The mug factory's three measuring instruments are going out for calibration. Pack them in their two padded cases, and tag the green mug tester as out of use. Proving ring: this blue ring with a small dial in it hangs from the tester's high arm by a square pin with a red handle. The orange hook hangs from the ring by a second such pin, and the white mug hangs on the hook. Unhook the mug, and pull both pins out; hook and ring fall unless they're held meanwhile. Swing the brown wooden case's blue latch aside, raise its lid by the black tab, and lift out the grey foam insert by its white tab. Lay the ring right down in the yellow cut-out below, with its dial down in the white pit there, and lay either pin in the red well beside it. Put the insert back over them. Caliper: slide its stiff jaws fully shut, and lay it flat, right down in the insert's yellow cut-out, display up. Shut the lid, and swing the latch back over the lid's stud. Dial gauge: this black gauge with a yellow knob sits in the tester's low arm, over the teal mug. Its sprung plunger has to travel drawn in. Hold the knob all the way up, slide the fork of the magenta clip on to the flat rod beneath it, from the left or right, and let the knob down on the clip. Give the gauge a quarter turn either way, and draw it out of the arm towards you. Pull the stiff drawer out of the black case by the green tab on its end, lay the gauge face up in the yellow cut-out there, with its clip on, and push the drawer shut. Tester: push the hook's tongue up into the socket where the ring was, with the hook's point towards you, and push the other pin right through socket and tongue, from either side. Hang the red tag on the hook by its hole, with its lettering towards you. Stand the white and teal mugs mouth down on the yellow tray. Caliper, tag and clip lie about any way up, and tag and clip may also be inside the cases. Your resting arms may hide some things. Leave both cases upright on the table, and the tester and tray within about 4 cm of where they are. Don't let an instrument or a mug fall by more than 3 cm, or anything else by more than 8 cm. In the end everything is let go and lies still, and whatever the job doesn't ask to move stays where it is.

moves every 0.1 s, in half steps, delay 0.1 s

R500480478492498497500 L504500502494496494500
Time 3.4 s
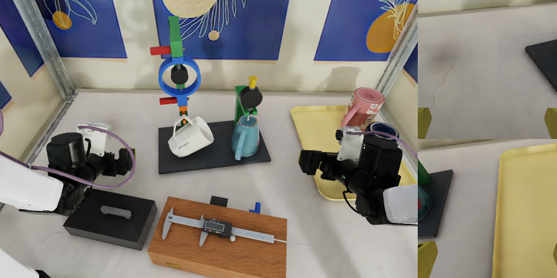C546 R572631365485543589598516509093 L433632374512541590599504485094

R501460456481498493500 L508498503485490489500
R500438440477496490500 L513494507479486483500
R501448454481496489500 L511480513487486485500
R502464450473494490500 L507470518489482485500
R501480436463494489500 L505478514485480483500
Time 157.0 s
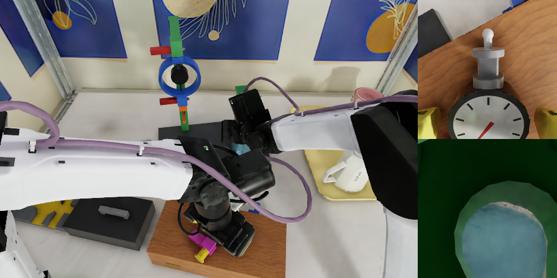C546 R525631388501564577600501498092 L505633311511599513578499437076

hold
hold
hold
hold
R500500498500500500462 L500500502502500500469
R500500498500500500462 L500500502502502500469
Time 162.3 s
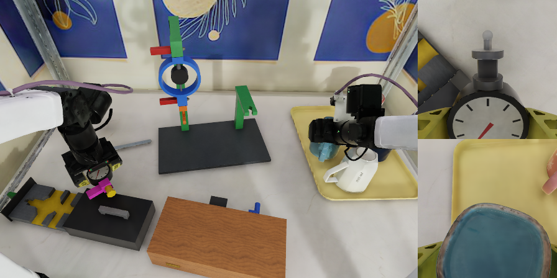C546 R585631385507569572600498491072 L430631348490599513578499562056

R500460528518500503490 L437484491510462497490
R494456527518498503490 L445484490510466497490
R496456526518498503490 L441484486510462499490
R494456527518498503490 L439484482510460499490
R496458524516498501490 L451484486510466499490
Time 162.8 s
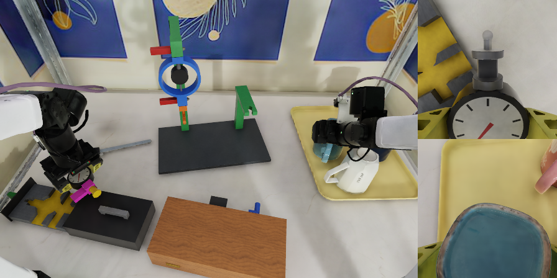C546 R587632386508569572600499490072 L419632346488599512564498577056

R497462520514500501490 L442486480510462499490
R499468516510500501490 L440486476510458499490
R499478510508500501490 L452486479510466499490
R498484504 L454484479510466501490
R498490500 L461486481510468501490
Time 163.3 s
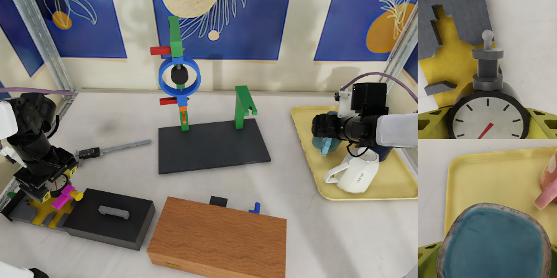C546 R586629389507565576600500491072 L406633341485598510544498590056

R500494498 L458486479510468501490
R502494498 L465484483508472501490
R500494498 L477492490508480501490
R500494498 L487498493508486501490
R500496498 L489504493508488501490
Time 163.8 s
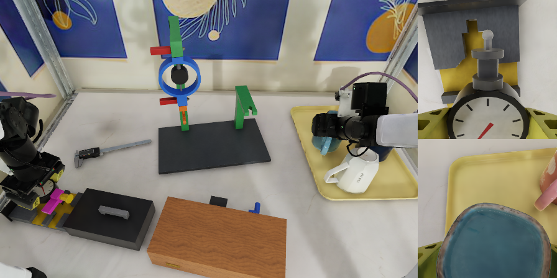C546 R586628389507564576600500491072 L400634338484598508531497595056

L490502495508488501490
L490498499510490503490
R500504496 L490498501510490503490
R500504498 L490498501508490503490
R500504498 L490494501508490501490
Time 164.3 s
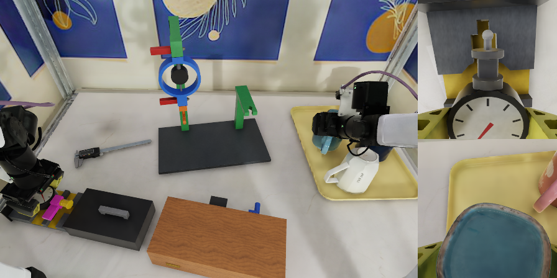C546 R586627389507564577600500491072 L399638336484598508527497596056

R500504496 L492490503508492501490
R500504496 L494490502506492502490
R500504498 L498490502506494502490
R500504498 L498488500506494502490
R500504498 L498488500506494502490
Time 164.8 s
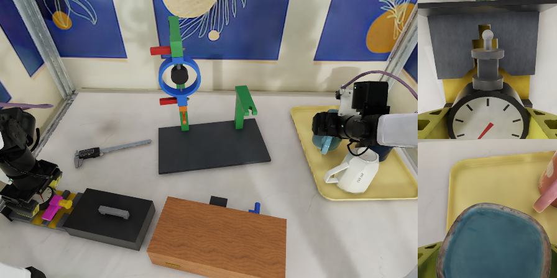C546 R586627389507564577600500491072 L398639336483598509526495597056

R500504498 L498488500504494502490
R500504498 L498488500504496502490
R500504498 L498490500
R500504498 L498492500
R500504498 L500496498
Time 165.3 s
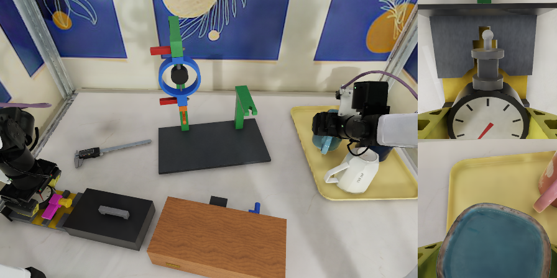C546 R586627389507564577600500491072 L398638336483598511524494597056

R500504498
R500504498
R500504498
R500504498
R500504498
R500504498
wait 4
R500512502 L496508502
R500522504502500500490 L492516505496500500490
R500524504 L492518503
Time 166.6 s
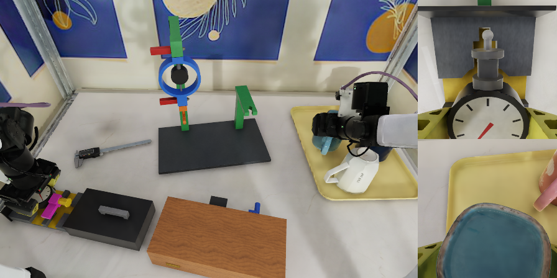C546 R586628389507564577600500491072 L397637336482598511523493597056

R502528506 L494524500494500498490
R501530508 L496528500492500497490
R500534506 L498530500492500497490
R500542504 L500530500492502497490
R500548502494500500490 L500528502492502497490
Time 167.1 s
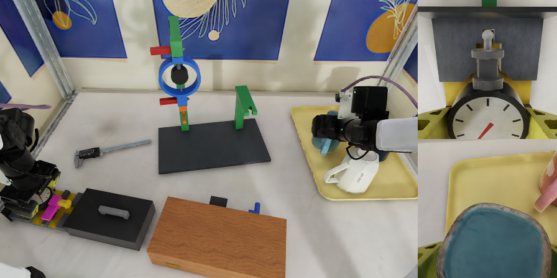C546 R586629389507561579600500491072 L397639336482598509522495597056

R500550502492500501490 L500530500492502497490
R500546502494500500490 L500530500492502497490
R500538502 L500524500494502496490
R500534502 L500520500494502498490
R500530504 L500518498494502498490
